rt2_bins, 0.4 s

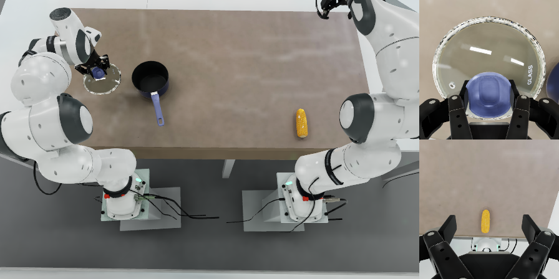R 508 -417 411, -3 2 -100, 3 -100 -2, 87. L 441 514 129, -1 1 -100, 32 -95 -1, 53. Camera -227 22 1171, 33 0 -94, 2 -100 1

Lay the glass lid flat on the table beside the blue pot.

0 128 128 128 128 128 128 2 128 127 93 128 128 127 217
